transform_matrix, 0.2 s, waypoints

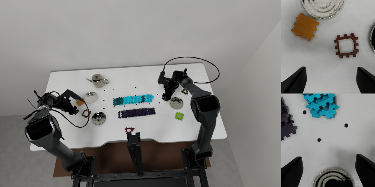R 383 -190 101, 12 27 -95, 92 -38 1, 68. L 324 385 104, 24 -18 -95, -62 -79 -1, 67. Camera -161 -19 1024, 52 -1 -86, -7 -100 -2
right matrix: 0.361 0.925 0.120 0.383 0.884 -0.381 0.273 -0.190 0.298 0.007 -0.955 0.101; gripper: 0.068
left matrix: 0.750 -0.615 0.242 0.324 -0.589 -0.788 -0.177 0.385 0.300 -0.009 -0.954 0.104; gripper: 0.067

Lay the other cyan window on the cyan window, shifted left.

right matrix: 0.359 0.927 0.109 0.379 0.886 -0.375 0.271 -0.192 0.292 -0.001 -0.956 0.102; gripper: 0.067
